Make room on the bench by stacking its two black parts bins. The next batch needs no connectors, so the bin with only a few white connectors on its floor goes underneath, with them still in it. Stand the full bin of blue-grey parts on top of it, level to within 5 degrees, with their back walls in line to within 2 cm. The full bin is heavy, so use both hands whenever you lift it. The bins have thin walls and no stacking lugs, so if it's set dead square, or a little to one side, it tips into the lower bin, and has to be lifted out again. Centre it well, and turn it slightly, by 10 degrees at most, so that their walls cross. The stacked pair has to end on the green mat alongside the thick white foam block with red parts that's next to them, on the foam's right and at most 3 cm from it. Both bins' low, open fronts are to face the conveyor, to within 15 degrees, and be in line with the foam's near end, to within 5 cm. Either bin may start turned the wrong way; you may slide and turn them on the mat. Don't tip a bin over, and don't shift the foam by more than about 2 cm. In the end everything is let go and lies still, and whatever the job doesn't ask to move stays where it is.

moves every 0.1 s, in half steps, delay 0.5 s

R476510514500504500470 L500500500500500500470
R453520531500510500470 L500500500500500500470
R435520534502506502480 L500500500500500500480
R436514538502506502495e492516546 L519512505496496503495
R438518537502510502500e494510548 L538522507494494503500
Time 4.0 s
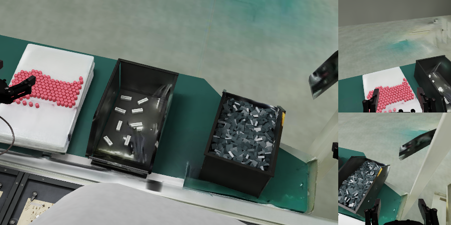C553 R609653355492558581600501509070e622648229 L447654387544527586589499455071e432680262

R443518534502508498500 L554522507494496501500
R435518534502506500500 L552522507492496501500
R436520538500508502500 L554522509492494503500
R439522535500508502500e481512554 L552520509494496503500
R440520537502508502500e489500551 L556520506494496501500
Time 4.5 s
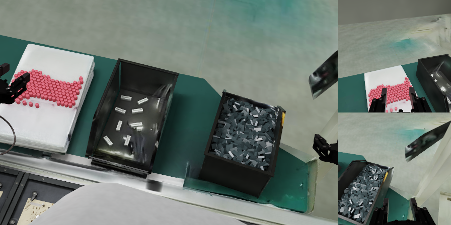C553 R600658361498558582600501502040e618656238 L447655388541528587590500457041e432680262

R444522536500508498500 L552524509492494501500
R441520535500508500500 L552524507492496501500e516502509
R439518535500508502500 L552524509492496501500e512500510
R438522537500510502500e455514553 L552526509492496503500
R439522535500508502500e458510548 L554524507494496501500
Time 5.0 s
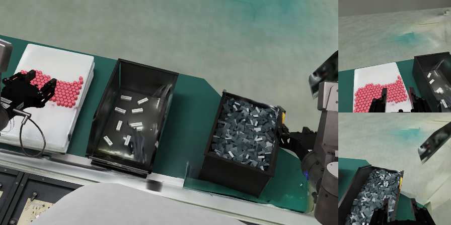C553 R585664370507557582600501491040e609663252 L459662390534535587593500463041e440682264

R441522535502508500500 L552524507492494501500
R444520536502510500500 L552526507492494501500e529498515
R443522533500508500500 L552522509494496501500e519498515
R465512520 L533516504
R473510517500504500500e451514513 L529512503496500501500
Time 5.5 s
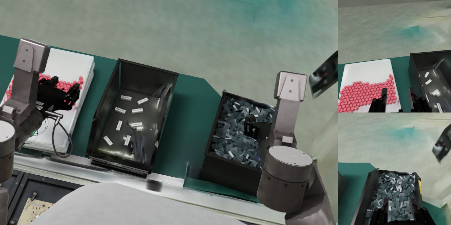C553 R571670379514557581598501482040e599667265 L470668393528541587595500469041e446682266

R477508516e445516510 L525512504496498501500
R466516514498504502500 L527512503496498501500
R478514512 L521510502e498500513
R481510509 L519508503496500501500e488500514
R487504508500502500500e468506504 L514508501
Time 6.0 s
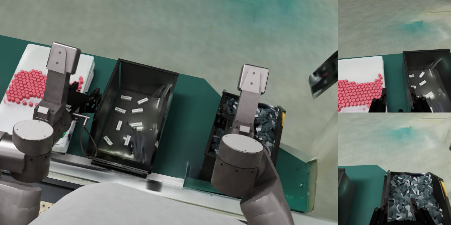C553 R560674385519556580597500477040e589669273 L479673394523546586597500474041e452682268

R487504508e464506502 L514504501498500500500
R483508507498504502500 L514506501
R487510506 L514506501498498500500e492500510
R491506506 L513506502e484500511
R495500505 L506502501
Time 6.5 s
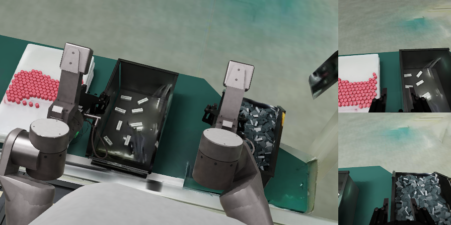C553 R555676389523556580596500473040e579671275 L483676395521549585597500476041e454682270

R498498502
hold
hold
hold
hold
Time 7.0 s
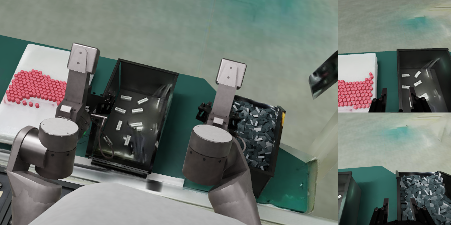C553 R552677391524556579596500471040e574672276 L486677396519550584597500478041e453681272

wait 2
R501514508 L503516508
R504526513 L504528513
R508532513 L504532513
R507520507 L501520508e477500508
R505516505 L501516506e471500509
R503516506e491504497 L499512508
R505518505500502498500e489504498 L503514506
R503520504 L501514506
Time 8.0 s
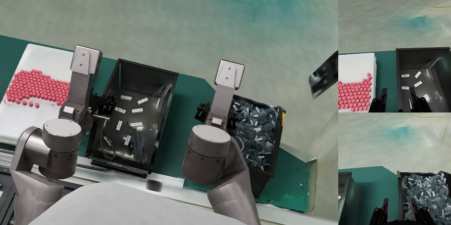C553 R552680393524556579596501471040e574672276 L487680397520550585597500477041e453681272

R501518506 L501514506e477498510
R501516506 L501516506e473498511
R501512504 L499512506
R502506502 L503506504
hold
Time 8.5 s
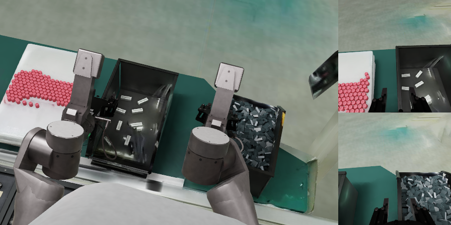C553 R554684394525555579595500470040e574672276 L487684399520550584597500477041e449681274

hold
hold
hold
R500502500500500500460 L500500500500500500460
R500502500500500500460 L500500500500500500460
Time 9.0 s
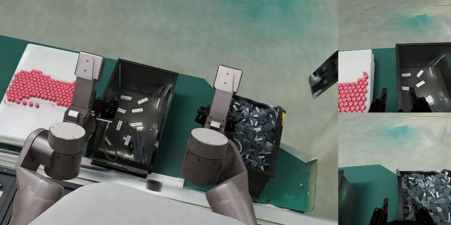C553 R554686395525556579595500470040e574672276 L487686400520550584597500477041e446681275

R500502500500500500473 L500500500500500500472
R500502500498500500493 L500500500500500500492
hold
hold
hold
R493500495500492500498 L494498501
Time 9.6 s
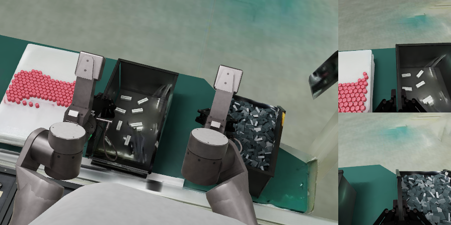C553 R554686395525555579595500470005e574672276 L487686400520550584597500477005e446681275

R488496490500486500498 L489498504500498500499
R483496483500476500498 L479496508500494500499
R480496479500468500498 L471494509500492500499
R482498479502466500498 L467496510500492500499e475496510
R484498478502468500498 L468496512500494500499e470496512
R494498487500480500498 L477494510
